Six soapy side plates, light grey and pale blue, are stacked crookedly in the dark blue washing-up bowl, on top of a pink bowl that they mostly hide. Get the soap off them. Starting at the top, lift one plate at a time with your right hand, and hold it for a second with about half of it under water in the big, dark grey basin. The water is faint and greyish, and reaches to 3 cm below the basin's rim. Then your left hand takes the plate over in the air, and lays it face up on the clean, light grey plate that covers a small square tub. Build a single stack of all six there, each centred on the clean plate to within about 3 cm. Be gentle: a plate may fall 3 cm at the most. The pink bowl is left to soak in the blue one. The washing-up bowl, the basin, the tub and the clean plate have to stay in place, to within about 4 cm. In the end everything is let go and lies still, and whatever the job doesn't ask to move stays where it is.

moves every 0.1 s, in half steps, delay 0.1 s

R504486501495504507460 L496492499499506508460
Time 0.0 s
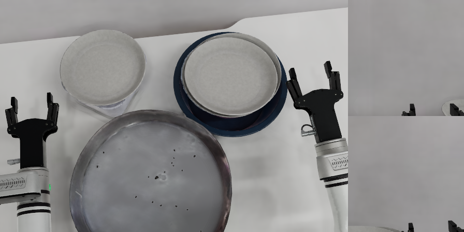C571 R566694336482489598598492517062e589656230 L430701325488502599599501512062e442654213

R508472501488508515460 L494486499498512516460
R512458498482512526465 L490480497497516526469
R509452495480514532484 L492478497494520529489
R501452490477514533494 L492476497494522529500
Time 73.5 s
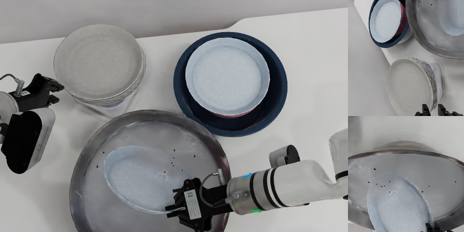C571 R498694268428570494523515404005e565583275 L448688321531580552457561433019e427577249

R502460518520498488495 L525482467500504498500
R504464529528496486495 L534476454
R501470526521498491495 L533478462500502498500
R504484529519498490495e477470477 L534480460500504498500
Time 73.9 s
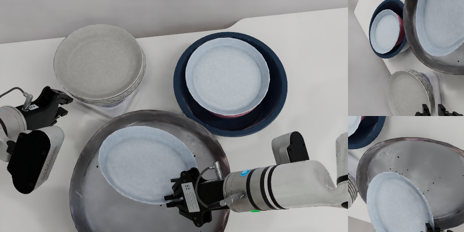C571 R498685272434575503527528408005e560570270 L453685314533579551455561434019e424572244

R507492539524496487495 L535480452
R503492539522496489495 L537482452501502496500
R505502541524496489495 L539486453499504496500
R508510549526496487495 L543488451498504498500
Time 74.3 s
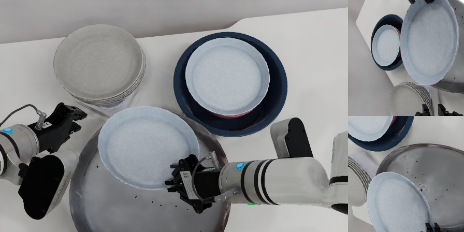C571 R498684279440579513532539414005e553565265 L460681305535579550453562437019e417571237

R504508545522496489495 L542488457500504498500
R503514555526496489495 L543502467500504498500
R504518563530496488495 L546514476500506498500e477552491
R504516549521496491495 L541514481500508498500
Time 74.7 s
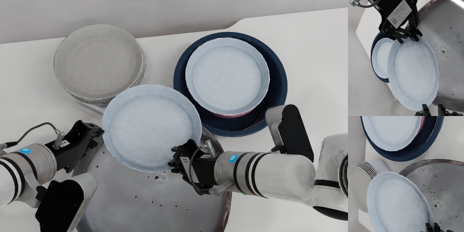C571 R500687288446581525539550423005e543567260 L469681298538579549452562438019e408578230

R503512541517496492495e475520491 L525516495500506500500
R503512541517498492495 L517520506
R501510538515498494495 L515520510500502498500
R499504526510498497495 L509512507
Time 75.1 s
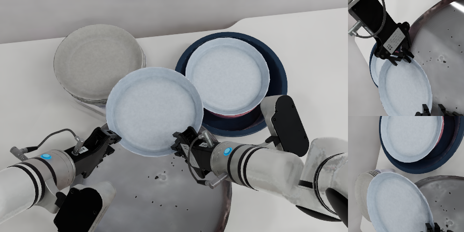C571 R501690296451580534544556430005e536571257 L475684296540578547450562440019e408585231

R498498514 L505512509
R499498506 L505514511
R497496506 L505514511
R499496504 L505510511
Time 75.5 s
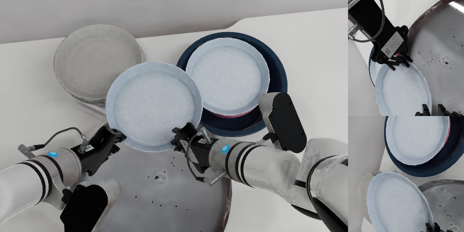C571 R501691298452580536545558432005e535573256 L476687298541578547450562440019e408588233

R499496504 L505510509
R499496504 L505510511
R497498504 L505510509
L501506506
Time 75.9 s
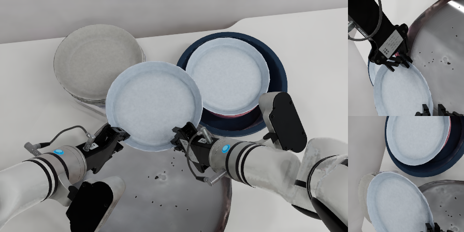C571 R501691298451580536545558432005e535573256 L478689299541578547450562440019e409590235

L499500504
L497500504
L497500504
hold
hold
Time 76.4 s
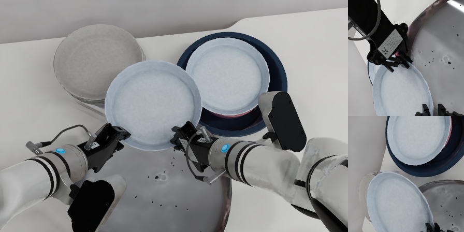C571 R501691298451579536545558432005e535573256 L478690300541578547450562440019e409591235

hold
hold
L502502502500500500481
L503506504500500502481
L504504503500500502490
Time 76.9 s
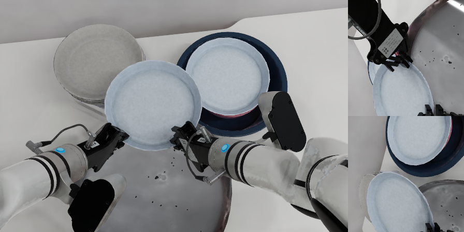C571 R501691298451579536545558432005e535573256 L478690300541578547450562440007e409591235

hold
hold
hold
R498498498500498500514
R498496498500498500510
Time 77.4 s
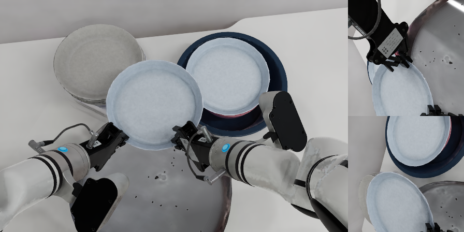C571 R501691299452580537545558432005e535573256 L478690300540578547450562440003e410592236

R510478489500502500508
R523466479
R547478492500508498500 L485500518
R569498513500512498500 L469500536498498500498
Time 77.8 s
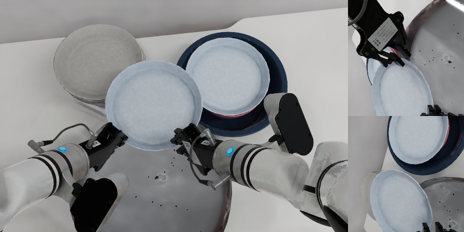C571 R503686296451579537544559432015e536569255 L478691300540579547449562440003e411591237

R565510515500510498500 L462498541
R554520517500508498500 L461496547500496502498
R554528521500506498500 L457500553496496501498
R561534528498508498500e539528543 L445496567497496506498
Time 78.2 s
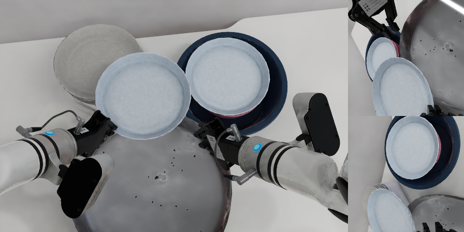C571 R513687300453579541540560430015e539571259 L471692307540580545452560436003e420581244

R538522517e530516530 L468492544501502506498
R536522519500506498500 L468498540501502504498
R542532522 L460504545498496502498
R555540527498506498500 L446504559497496506498
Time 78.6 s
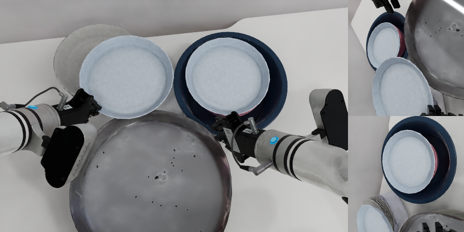C571 R521692304455579542538560429015e544575265 L464692316537581545453558434003e434577252

R538526519 L466502542
R536528521500506498500 L468510540497500504498
R539536527 L462520543494494503498
R547540526498506498500e537534525 L455522549493494507498
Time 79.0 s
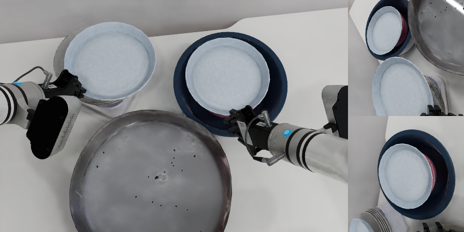C571 R528698309456579544536560428015e549581269 L456693325535583543455555430003e439583256

R534528519 L471514535495496505498
R526524516500506498500 L488506517
R522526517500506498500 L496500503
R522526515498506498500
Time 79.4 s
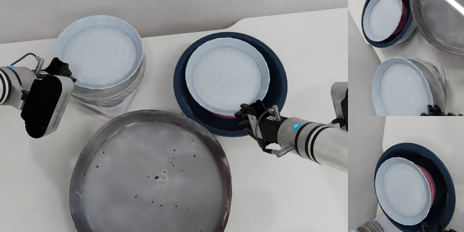C571 R533702313457579545534560427015e554586273 L452696331531585542455552427003e442590259

R521522511
R517520506 L496498501
R516518504498504498500 L496498501
R515516506
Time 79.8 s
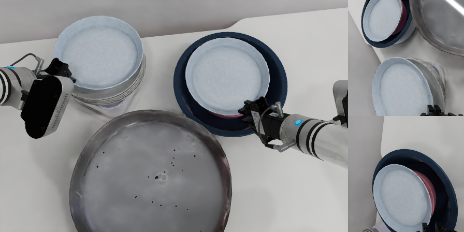C571 R535706316459579546532560427015e556590274 L451696331531585542455552427003e442590259

R515516506
R516516504498502498500
R514514502
R510510499
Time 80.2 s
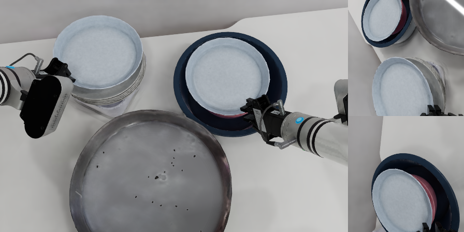C571 R536708318459579547531560426015e557591274 L451696331531585542455552427003e442590259

R508508497
R509506495
R509506495
R508506497
R508506497
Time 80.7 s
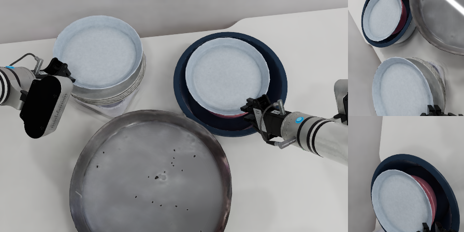C571 R537708318460579547531560426015e557592274 L451696331531585542455552427003e442590259

R506504497
R502502498
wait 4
R499512506502502498500 L500510500
R497520510 L500518498500498500498
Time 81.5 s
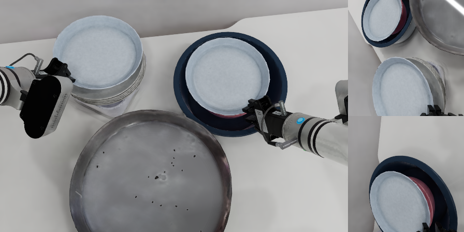C571 R538709318461579547531559426015e557592274 L451696331531585542455552427003e442590259

R495520509 L503520496
R494514511 L504518497500496500498
R495512509 L503518496
R495512507 L503518494498496500498
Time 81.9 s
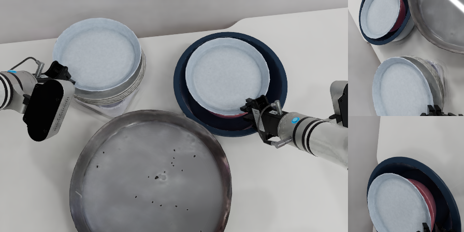C571 R537713320462579547531559426015e556596274 L451699331530585543456552427003e442592259

R495512507 L503518494
R493512509 L503516496498496500498
R495510507 L502514498
R496504503 L504506501
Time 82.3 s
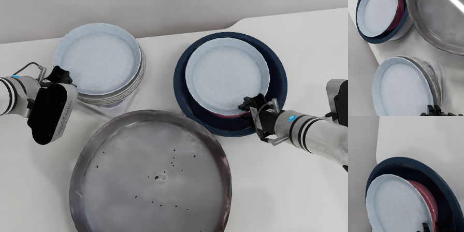C571 R536715322462579547531559426015e556598274 L451702330529586542458551425003e442593259

L504502501
L502502498
hold
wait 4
R500502498500500498485 L502500498500500500514
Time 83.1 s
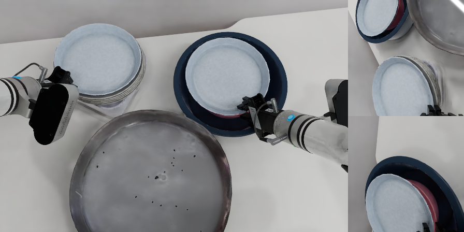C571 R536716322461579547531559426015e556598274 L451703330529586543458551425003e442593259

R500502498500500498485 L500498498500500502509
R500500498500500500493 L493476491500500500506
R502498498 L486456486
R502452498 L482420482
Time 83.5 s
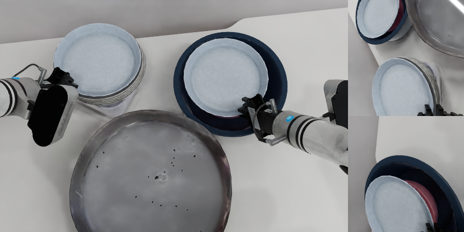C571 R536716322462579547531559426004e556598274 L451701329529586542458551425012e442592259

R502408500 L487392480
R497426508 L491424491
R499474504 L498474498
R503500496 L501502494
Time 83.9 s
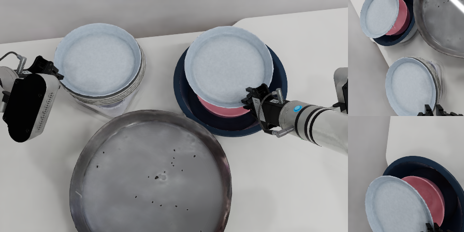C571 R536704322462579547531560426004e556587274 L448685326529586543458552425012e441576255

hold
hold
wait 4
R495484495493500505496
R491470491485500508496
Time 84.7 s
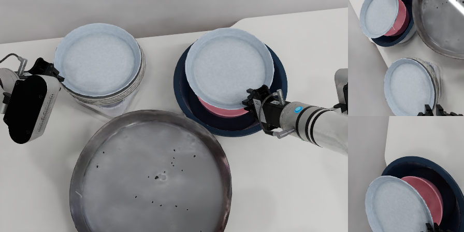C571 R536704321461580546531559425004e557586273 L448685325529586542458551425012e441576255

R478452471478498511496
R466440455476498515496
R454440437476498517496
R449444429476498515496
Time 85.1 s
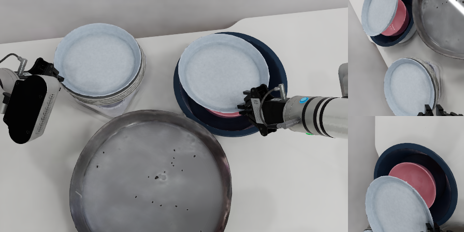C571 R531694314454582534525549416004e565574273 L448685325529586542458551425012e441576255

R451456431478496511496
R456466440485496510496e518468486
R463474447487498508496e515476490
R461478442485500508496
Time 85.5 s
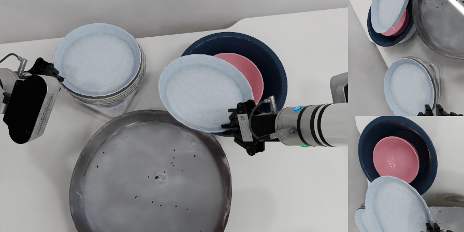C571 R522685301446581522522538410004e569566270 L448685325529586542458551425012e441576255

R459482442485498508496
R459484442485498508496
R459490442485498510496
R456494438485498510496
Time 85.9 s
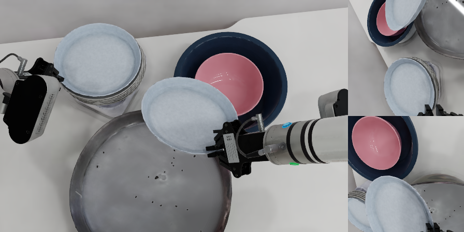C571 R515682292442580514520530407004e569563268 L448685325529586542458551425012e441576255

R458500438483498510496
R458512440481500510496
R460522440480500512496
R463526445482500512496e501546522
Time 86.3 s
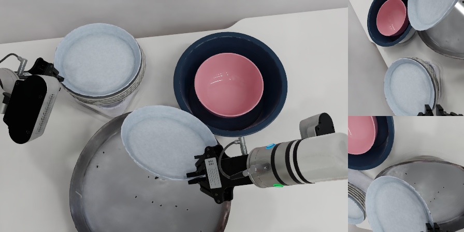C571 R506683279436577503518519404004e567567270 L448685325529586542458551425012e441576255

R470540456482500512496
R472554464480500512496
R480556469483498510496
R485532480491498507496
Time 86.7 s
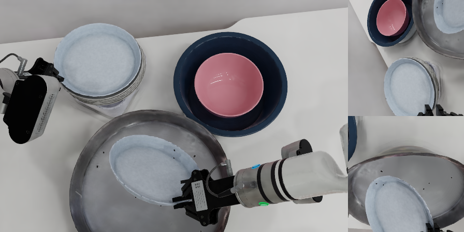C571 R500691270430571494517508402004e567578274 L448685325529586542458551425012e441576255

R491528491493500505496
R493530495493500505496
R499534496494500503496
R499528496
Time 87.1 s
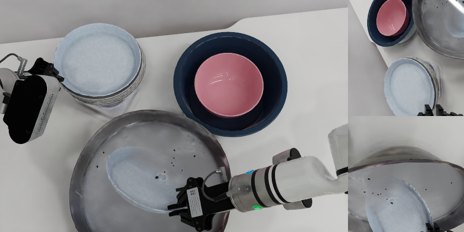C571 R499698268427568490517503401004e567587276 L448685325529586542458551425012e441576255

R499522496496500501496
R499518496
R498518498497498504496
R498516498
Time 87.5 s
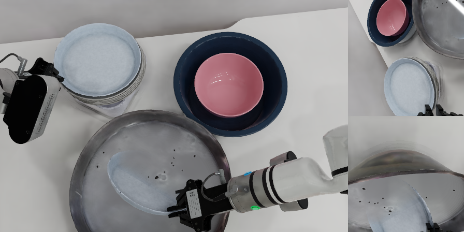C571 R498702268427567488516501401004e567592277 L448685325529586542458551425012e441576255

R500516498496500501496
R501514496
R501510496
R500504498
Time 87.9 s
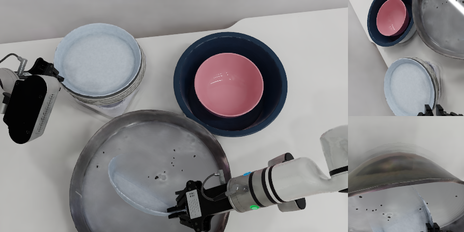C571 R498704268426566487516499401004e567596277 L448685325529586542458551425012e441576255

hold
hold
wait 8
R498472500508498497496 L500500500500500500509
R498444500515496492496 L500500500500500500509
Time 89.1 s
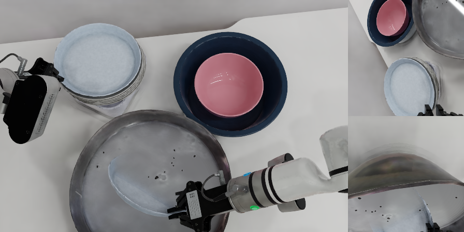C571 R499704268426567487517500401004e567594277 L448685325529586542458551425013e441576255

R495424505522496489496 L506492483502502500506
R501426510526496485496 L515484466504504501500
R501446508518498488496 L518484468
R500462514517498490496 L523480461503502496500
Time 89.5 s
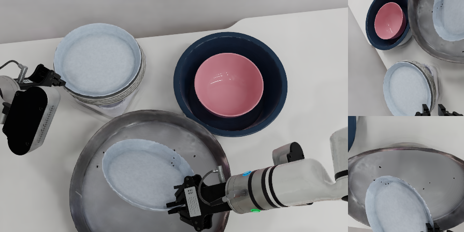C571 R498691269432573496521514403004e565578274 L449684321529585543456552427020e439571253

R503468523522496487496 L527474447504504497500
R503470525522498487496 L530474443
R504480529522496489496 L531476446503502496500
R506490533522496487496e462472469 L536476442504506497500
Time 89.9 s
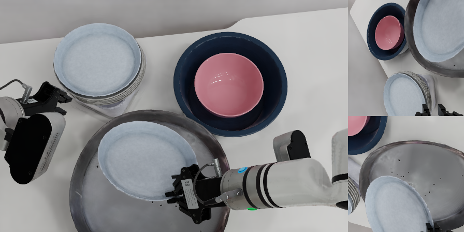C571 R498685274438578506525526407004e558567267 L454679311531584545455554429020e434564246

R505492535522496487496 L536478440503504496500
R505500537522496487496 L540486443503504494500
R508508543524496487496 L548492446505506495500
R504510545524496489496 L546498446505504495500
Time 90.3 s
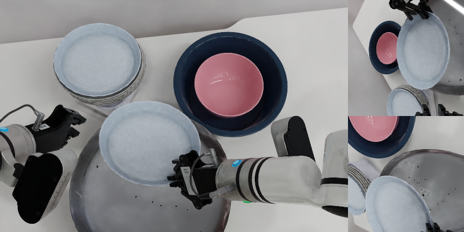C571 R499684281445582517530538413004e549563261 L462675300535582546451558434020e425561237

R505514551526496487496 L549520466505502495500e402590451
R505518557526496485496 L546538486503502494500
R504516549522496489496 L540538499504504497500
R504514543519496490496 L530534504503502496500e479574505
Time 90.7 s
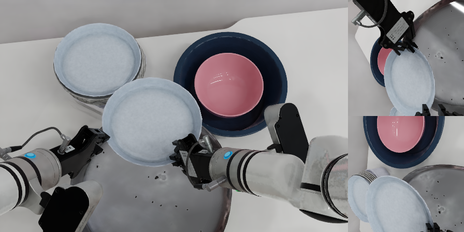C571 R500687291451582529537549421004e538567255 L471679295538579547450561439020e410575230

R505516539517498490496 L521530511
R503512535515498492496 L514526514502502498500
R501506520509498495496e490512497 L509516511
R501502510e502502502 L507514509
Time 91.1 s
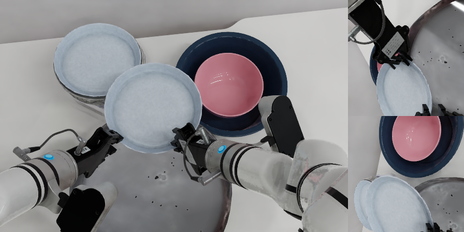C571 R501690298456582537541555428004e532571252 L475685297540578548450563440020e408585232

L509514509
L507514509
L505514509
L505512509
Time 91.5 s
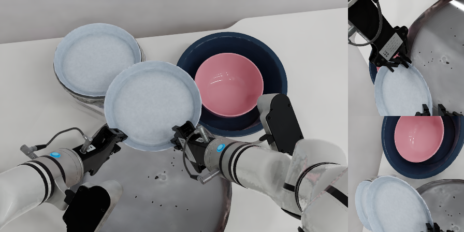C571 R501690298456581538542556428004e532572252 L477687298541578548449563441020e409588234

L505512509
L505510509
L503506506
L502502502
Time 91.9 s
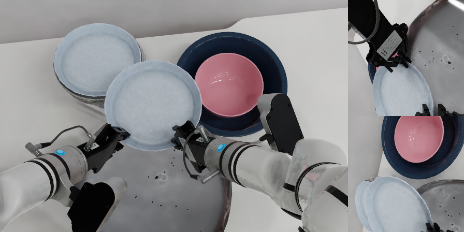C571 R501690298456582538542556428004e532572252 L478689299541578548449563441020e409591235

hold
hold
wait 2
L502504502500498500481
L501506504500498500481
